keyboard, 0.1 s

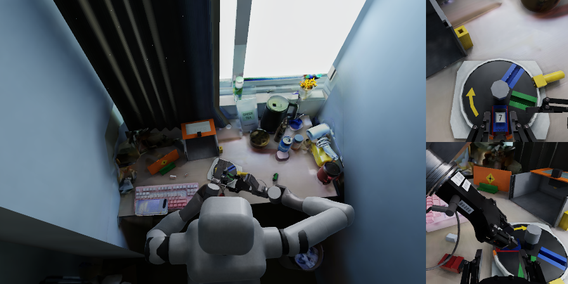R 65 1279 476, -88 28 38, 39 0 92, 57. L 24 1283 511, 26 74 62, 93 -1 -38, 31. Camera 1335, -2 87 50, 100 2 0

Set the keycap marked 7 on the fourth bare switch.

L> f1 x23
